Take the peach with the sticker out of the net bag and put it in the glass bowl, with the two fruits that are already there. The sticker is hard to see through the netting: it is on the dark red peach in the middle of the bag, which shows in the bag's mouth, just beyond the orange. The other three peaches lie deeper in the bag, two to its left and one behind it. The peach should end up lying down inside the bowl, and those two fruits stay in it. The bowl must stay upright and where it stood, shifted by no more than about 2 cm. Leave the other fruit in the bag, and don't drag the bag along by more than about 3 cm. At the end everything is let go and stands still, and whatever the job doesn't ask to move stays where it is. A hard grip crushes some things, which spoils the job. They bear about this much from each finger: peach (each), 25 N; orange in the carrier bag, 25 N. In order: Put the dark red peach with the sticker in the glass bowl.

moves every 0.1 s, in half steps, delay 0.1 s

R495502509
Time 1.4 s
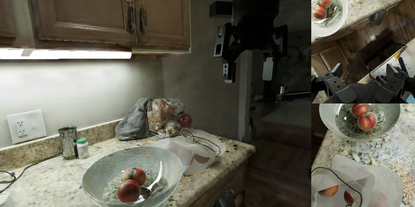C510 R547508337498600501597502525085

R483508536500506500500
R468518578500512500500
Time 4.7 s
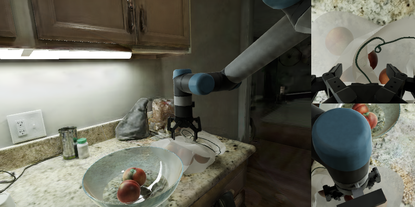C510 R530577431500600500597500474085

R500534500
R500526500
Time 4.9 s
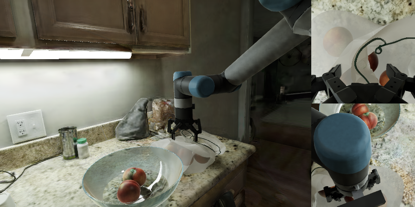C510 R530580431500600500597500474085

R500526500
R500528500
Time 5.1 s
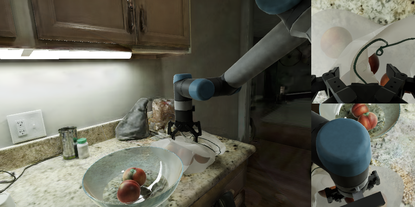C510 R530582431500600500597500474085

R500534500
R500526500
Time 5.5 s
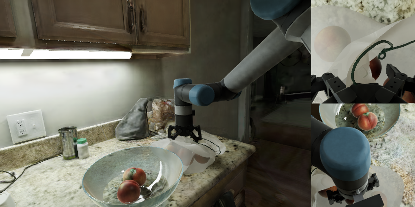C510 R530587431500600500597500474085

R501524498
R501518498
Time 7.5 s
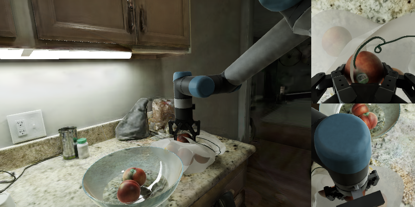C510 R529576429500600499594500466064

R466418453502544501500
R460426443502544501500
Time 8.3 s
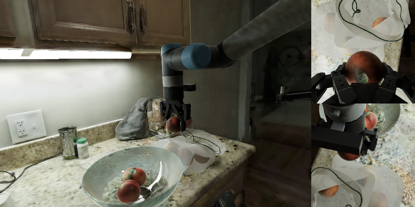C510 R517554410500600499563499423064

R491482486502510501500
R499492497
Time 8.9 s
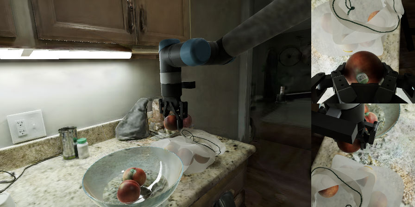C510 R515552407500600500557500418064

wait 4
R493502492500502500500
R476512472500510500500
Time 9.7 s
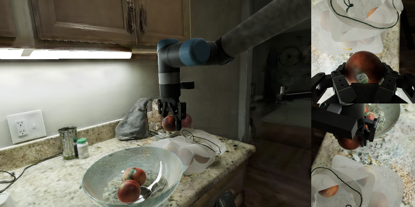C510 R513553404500600500554500416064

R428546397500532500500
R427550385498536499500
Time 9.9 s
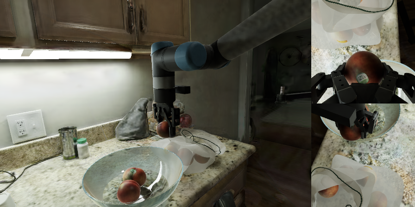C510 R507556397500600500547500412064

R435550382498534499500
R444546392500532500500
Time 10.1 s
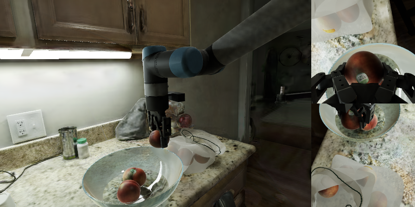C510 R500560386500600500536500407064

R459540411500524500500
R474526441500516500500
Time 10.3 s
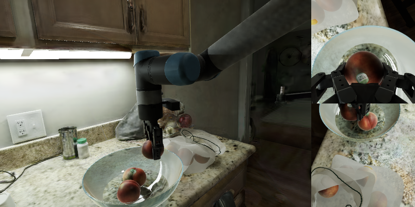C510 R495564376500600500527500404064

R492514473500508500500
R499508493
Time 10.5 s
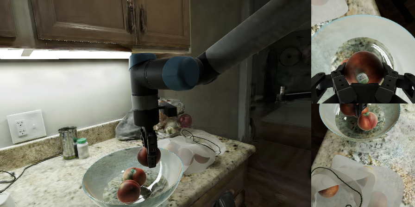C510 R493566372500600500523500403064

R503504499
hold
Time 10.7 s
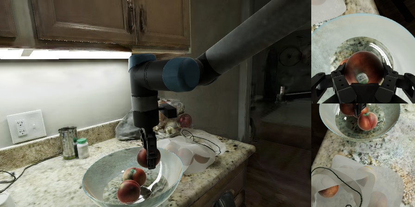C510 R493566371500600500522500402064

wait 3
R505512498
R509524496498500499500
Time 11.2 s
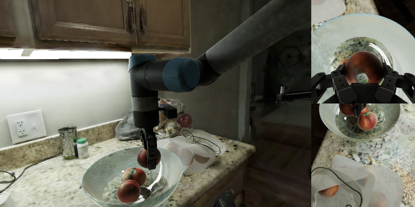C510 R493567371500600500522500402064

R512530495
R508532497
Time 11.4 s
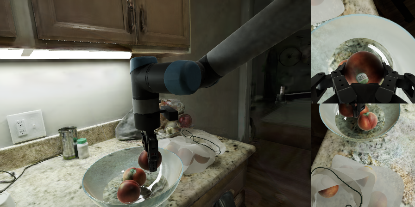C510 R494569370500600500522500402064

R505534498
R503536499
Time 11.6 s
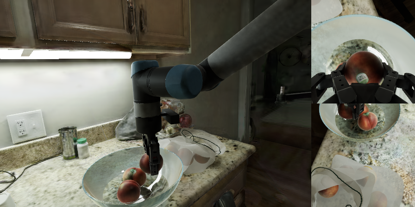C510 R494571370500600500522500402064

R502536501
R502536501
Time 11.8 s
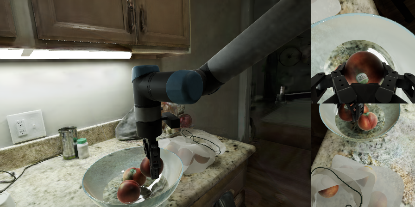C510 R495574370500600500522500402064

R502536501
R500536500
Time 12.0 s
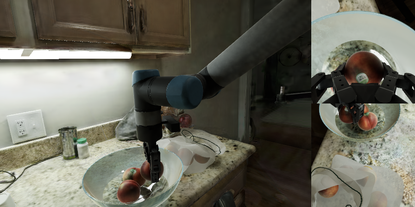C510 R495577370500600500522500402064

R500536500
R500534500
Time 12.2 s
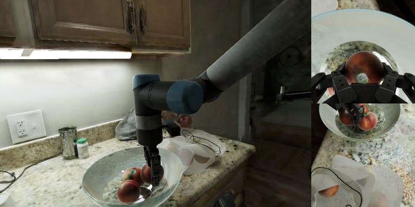C510 R494580370500600500522500402064

R503534499
R500532500
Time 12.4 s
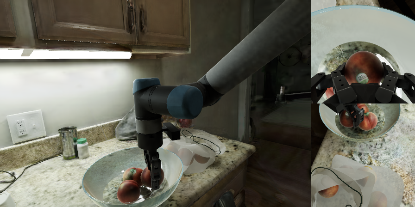C510 R494583370500600500522500402064

R501528498
R500522500
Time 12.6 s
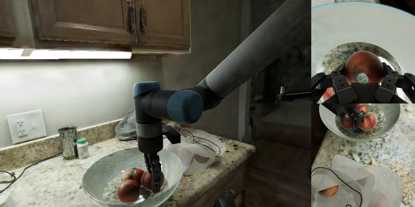C510 R495585370500600500522500402064

R503512499499500497511
R500508500499500497511
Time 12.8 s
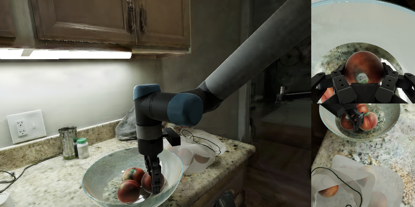C510 R495587370500600500522500402065

R500504500500500500510
hold
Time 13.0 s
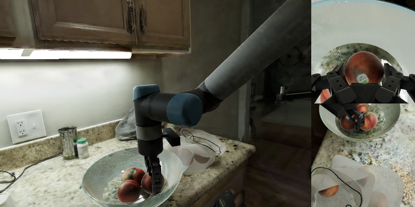C510 R495587370501600500522500402075

hold
R500500500
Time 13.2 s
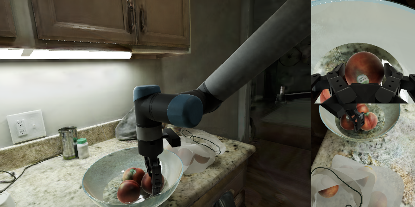C510 R495587370500600500522500402075

R500486500
R500470500
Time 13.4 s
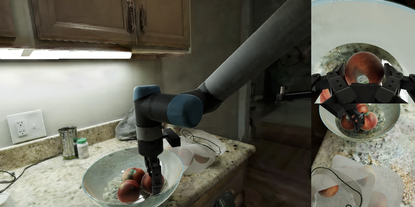C510 R495587370500600500522500402075

R500440500
R500422500
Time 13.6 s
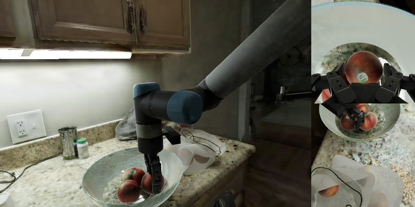C510 R495583370501600499522499402075

R501396498500500500510
R503386499500500500510
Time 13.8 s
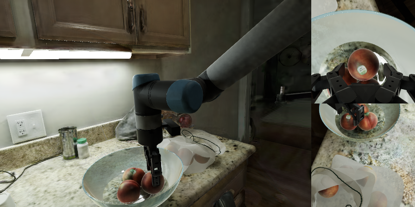C510 R495577370501600499522499402076

R515378492502500501509
R526382484
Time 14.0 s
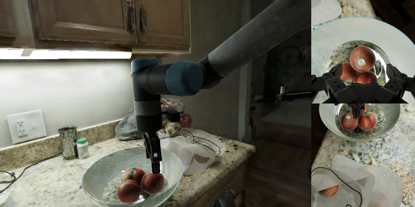C510 R496567369501600499522499402085

R531404480
R527428483
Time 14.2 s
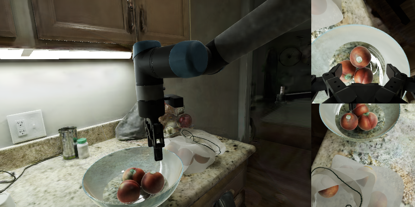C510 R498557368501600500522499402085

R516464490
R508482497
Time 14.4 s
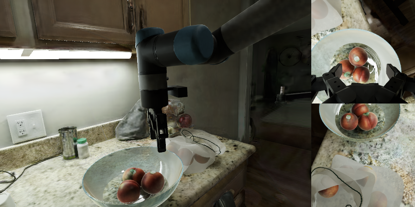C510 R500551366501600500522500402085

hold
hold
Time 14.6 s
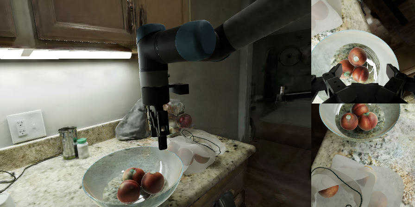C510 R501550366501600500522500402085

hold
hold
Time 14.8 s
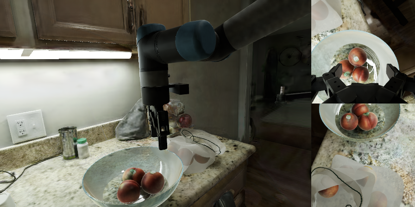C510 R501550366501600500522500402085

hold
hold
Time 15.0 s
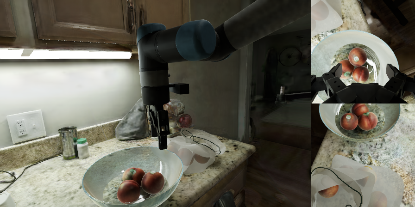C510 R501550366500600500522500402085

hold
hold
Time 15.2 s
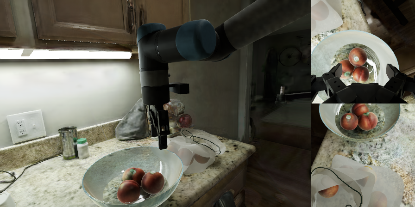C510 R501550366500600500522500402085

hold
hold
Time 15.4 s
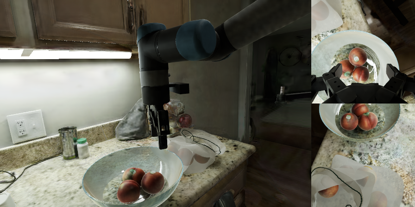C510 R501550366500600500522500402085

hold
hold
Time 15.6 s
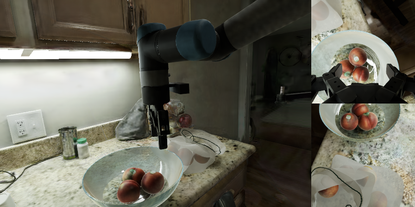C510 R501550366500600500522500402085

done
